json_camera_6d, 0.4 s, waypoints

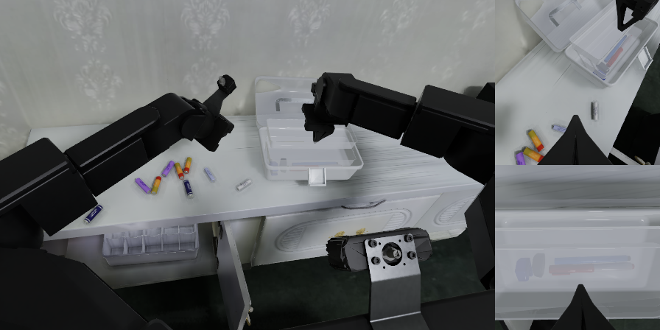R 175 -68 896, -12 62 78, 99 0 15, 0. L -51 -72 763, 43 9 90, 72 57 -40, 0. Base. Camera 1022, 12 -67 -73
{"right": {"position": [0.175, -0.068, 0.896], "rotation": [-0.092, -0.788, 0.608, 0.989, -0.001, 0.149], "gripper": 0.000}, "left": {"position": [-0.051, -0.072, 0.763], "rotation": [0.547, -0.818, -0.181, 0.719, 0.569, -0.400], "gripper": 0.000}, "base": [0.000, 0.000, 0.000]}

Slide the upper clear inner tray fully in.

{"right": {"position": [0.173, -0.054, 0.887], "rotation": [-0.102, -0.781, 0.617, 0.987, -0.004, 0.159], "gripper": 0.000}, "left": {"position": [-0.051, -0.072, 0.763], "rotation": [0.547, -0.817, -0.181, 0.718, 0.569, -0.400], "gripper": 0.000}, "base": [0.000, 0.000, 0.000]}
